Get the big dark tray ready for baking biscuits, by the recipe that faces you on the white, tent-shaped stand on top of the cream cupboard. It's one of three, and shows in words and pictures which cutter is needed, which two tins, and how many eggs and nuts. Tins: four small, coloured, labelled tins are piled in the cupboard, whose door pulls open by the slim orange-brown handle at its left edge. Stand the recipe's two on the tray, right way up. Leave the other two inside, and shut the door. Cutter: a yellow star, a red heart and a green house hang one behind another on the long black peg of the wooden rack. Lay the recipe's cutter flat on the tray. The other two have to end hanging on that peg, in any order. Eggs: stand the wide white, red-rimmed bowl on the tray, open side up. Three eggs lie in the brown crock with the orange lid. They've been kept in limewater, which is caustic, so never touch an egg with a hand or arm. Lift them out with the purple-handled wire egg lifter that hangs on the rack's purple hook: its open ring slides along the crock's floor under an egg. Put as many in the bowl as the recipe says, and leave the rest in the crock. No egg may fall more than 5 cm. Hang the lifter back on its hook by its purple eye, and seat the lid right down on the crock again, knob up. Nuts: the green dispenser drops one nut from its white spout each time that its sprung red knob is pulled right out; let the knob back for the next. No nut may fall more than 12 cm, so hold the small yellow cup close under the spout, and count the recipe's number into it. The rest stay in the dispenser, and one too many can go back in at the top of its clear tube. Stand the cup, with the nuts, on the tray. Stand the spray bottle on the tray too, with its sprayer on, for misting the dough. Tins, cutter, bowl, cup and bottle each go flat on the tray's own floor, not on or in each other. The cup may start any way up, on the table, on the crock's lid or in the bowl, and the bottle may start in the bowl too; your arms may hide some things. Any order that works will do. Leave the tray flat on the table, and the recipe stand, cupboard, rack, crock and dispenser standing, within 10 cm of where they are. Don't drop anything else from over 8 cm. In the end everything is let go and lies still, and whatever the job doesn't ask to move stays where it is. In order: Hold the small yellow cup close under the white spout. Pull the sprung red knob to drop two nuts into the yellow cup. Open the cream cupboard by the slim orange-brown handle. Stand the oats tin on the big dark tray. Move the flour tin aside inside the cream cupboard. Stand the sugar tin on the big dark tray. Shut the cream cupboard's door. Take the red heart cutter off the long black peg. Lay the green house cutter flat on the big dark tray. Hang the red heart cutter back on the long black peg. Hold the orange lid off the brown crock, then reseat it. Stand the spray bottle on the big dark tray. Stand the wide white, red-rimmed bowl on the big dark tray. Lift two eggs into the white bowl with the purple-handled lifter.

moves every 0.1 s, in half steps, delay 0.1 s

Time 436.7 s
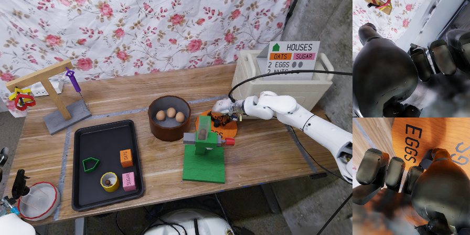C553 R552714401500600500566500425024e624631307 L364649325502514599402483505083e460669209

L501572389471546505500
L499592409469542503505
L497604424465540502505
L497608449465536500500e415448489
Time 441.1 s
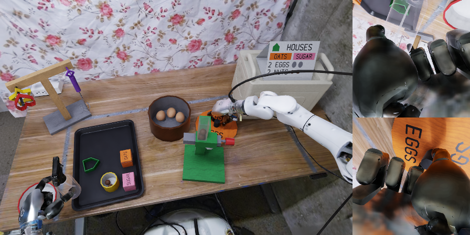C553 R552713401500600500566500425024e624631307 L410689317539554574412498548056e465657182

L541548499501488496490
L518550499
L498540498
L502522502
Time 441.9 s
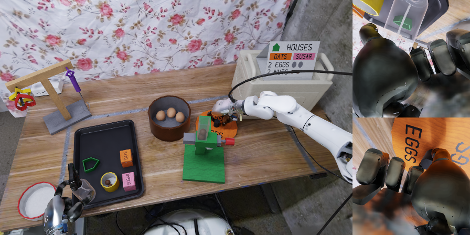C553 R552713401500600500566500425024e624631307 L417700317534553578409500540081e474658182

hold
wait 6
L491484482
L482468462
L469460444497500504500
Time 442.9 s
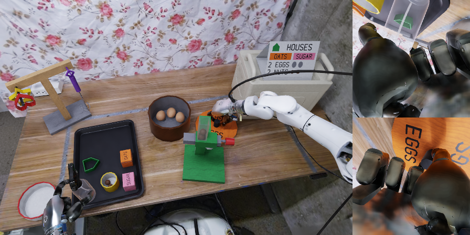C553 R552713401500600500566500425024e624631307 L417698316535552578409500541083e474657180

L464460437493502503500
L442482462478504510500
L419504488466506521500
L404510516459508525486
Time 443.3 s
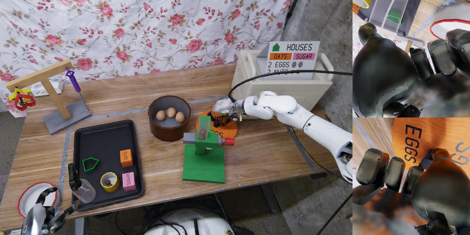C553 R552713401500600500566500425024e624631307 L407694306533562571409501542083e468652175

L397512533456510529486
L395508547456512529479
L396510551456512529485
L398510554456510529483
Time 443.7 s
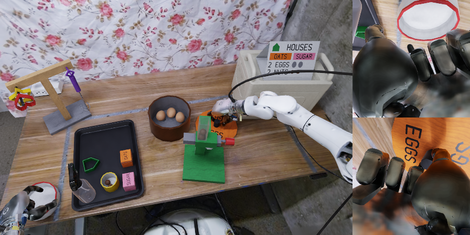C553 R552713401500600500566500425024e624631307 L387700310523587544412500547058e447652183

L405512555455510527488
L414512550459512525495
L417508545463512526500
L436508532470508521500
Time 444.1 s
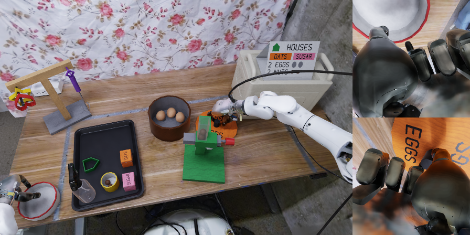C553 R552713401500600500566500425024e624631307 L369705318509599514415500553042e425648199

L451504524477504516500
L473500516488502508500e470476531
L488496508e484484511
L494496501
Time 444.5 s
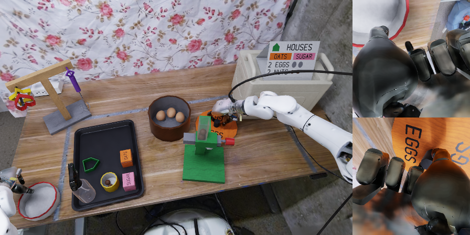C553 R552713401500600500566500425024e624631307 L362706322500600501417500556042e417643209

hold
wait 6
L500524500
L500550500
L502558500
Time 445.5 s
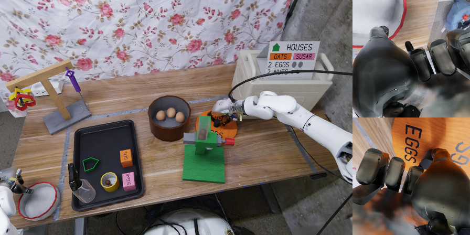C553 R552713401500600500566500425024e624631307 L361709322499600500417499556042e417642209

L502550502
L501524504500500500460
L501508504500500500460
L499498504502500500495
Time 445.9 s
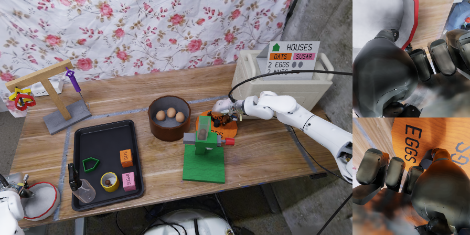C553 R552713401500600500566500425024e624631307 L361718321500600499417500556004e418645211

L499496504
L499496504
L499496504
L499476504
L499456504
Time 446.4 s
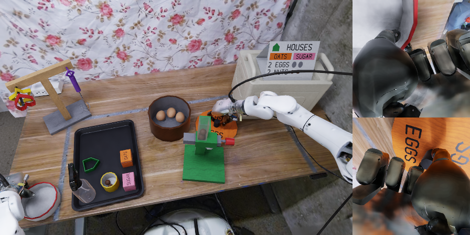C553 R552713401500600500566500425024e624631307 L361717321500600500417500556002e418645211

L497448504
L497454504
L498474502
L498488502
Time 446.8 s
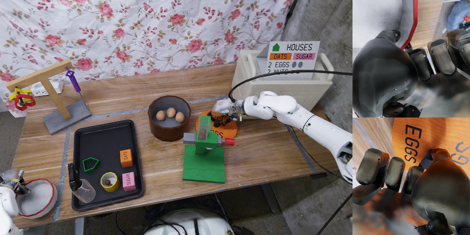C553 R552713401500600500566500425024e624631307 L361710322500600500417500556002e417643210

hold
hold
L500496502
hold
hold
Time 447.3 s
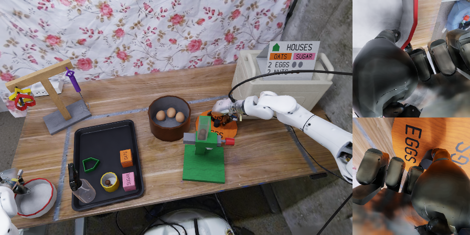C553 R552713401500600500566500425024e624631307 L361709322500600500417500556002e417643210

hold
L512496522
L527492545
L547484579
L556476601
L564472614504500501500
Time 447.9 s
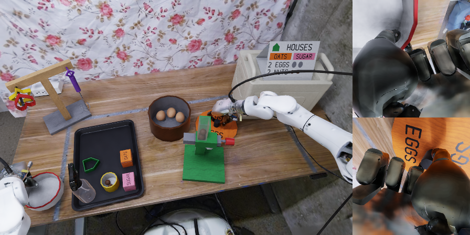C553 R552713401500600500566500425024e624631307 L367709330500600498416501555002e416644217

L565468619504498501500
L569470619504494499500
L571472620504490499500
L579478617506486499500
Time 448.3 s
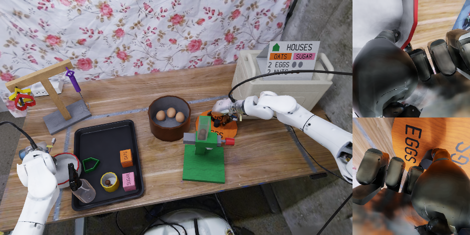C553 R552713401500600500566500425024e624631307 L380707349500600498414501551002e419649236

L586482614506482499500
L598492606505478497500
L605498601505474497500
L609500596505478497500
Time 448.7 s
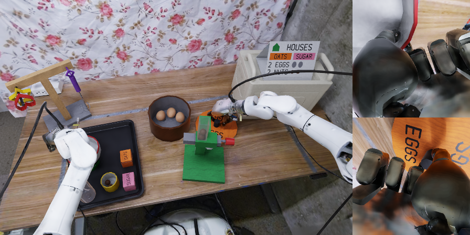C553 R552713401500600500566500425024e624631307 L395706367499600499407499537002e430652259

L612500592503482496500e595480620
L589508574502488498500
L569514560502492498500
L537528533
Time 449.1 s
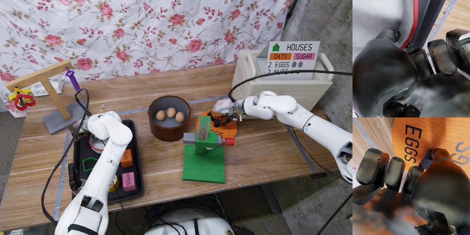C553 R552713401500600500566500425024e624631307 L412709381500600500403500525002e446651278

L520538514
L506530503
L504522499
L506512501500502500536
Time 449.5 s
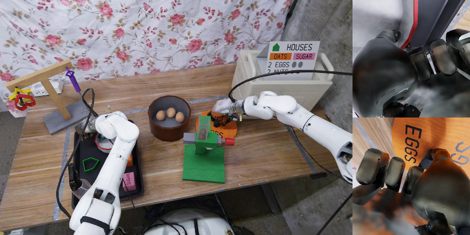C553 R552713401500600500566500425024e624631307 L415715384500600500403500524002e453650283

L504506501500502500536e513506498
L502502500500500500520e512504500
L509508497
L507508497
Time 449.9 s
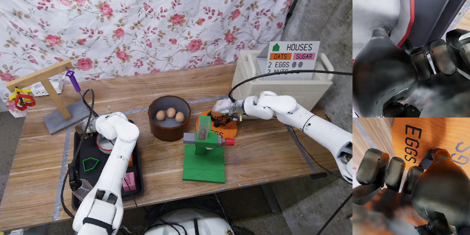C553 R552713401500600500566500425024e624631307 L415715384500600501403500524033e454651283

L502504498
L502504498
hold
hold
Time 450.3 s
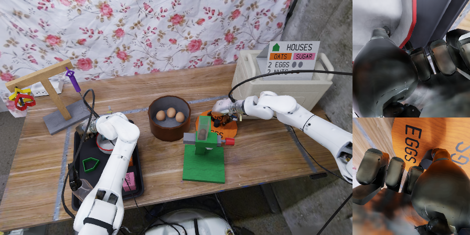C553 R552713401500600500566500425024e624631307 L415716384500600501403500524034e454651282

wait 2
L500472500
L500442500
L485412516514498500500
L473396528529496499500
